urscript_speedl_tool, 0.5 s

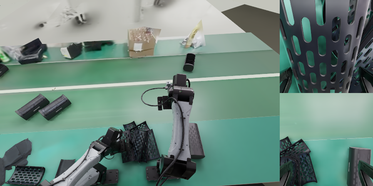R 146 591 401, -1 90 43, 100 0 3, 98. L -115 842 259, 45 86 25, 87 -48 8, 98. Camera 896, -2 77 64, 100 3 0

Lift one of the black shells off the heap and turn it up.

speedl(in_tool([0.000, 0.000, 0.000, 0.00, 0.00, 0.00]), a=5) # right
rq_move(0) # right
speedl(in_tool([-0.004, -0.001, 0.018, 0.01, -0.02, -0.01]), a=5) # left
rq_move(0) # left
